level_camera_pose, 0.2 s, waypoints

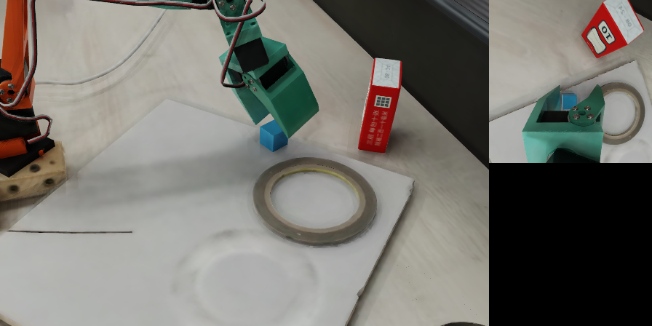R 35 316 470, 33 94 7, 63 -16 -76, 44. Camera 361, 0 63 78, 100 -1 0
R509579368533594507563484424044

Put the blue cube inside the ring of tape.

R509582368532594506563484424038
